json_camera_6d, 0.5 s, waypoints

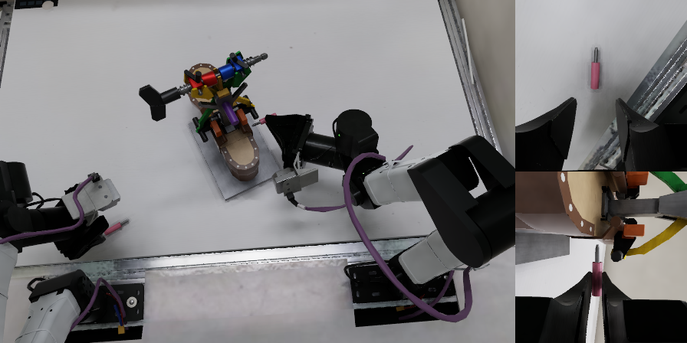R 25 -97 778, -93 -23 30, -14 -52 -84, 10. L -314 110 750, 43 0 90, 58 77 -28, 44. Camera 804, -1 -33 -94
{"right": {"position": [0.025, -0.097, 0.778], "rotation": [-0.350, 0.823, -0.447, -0.139, -0.518, -0.844], "gripper": 0.010}, "left": {"position": [-0.314, 0.110, 0.750], "rotation": [0.695, -0.640, -0.326, 0.578, 0.768, -0.275], "gripper": 0.044}}

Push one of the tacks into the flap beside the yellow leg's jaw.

{"right": {"position": [0.023, -0.091, 0.783], "rotation": [-0.337, 0.820, -0.464, -0.131, -0.528, -0.839], "gripper": 0.000}, "left": {"position": [-0.314, 0.110, 0.750], "rotation": [0.696, -0.640, -0.326, 0.578, 0.769, -0.274], "gripper": 0.045}}
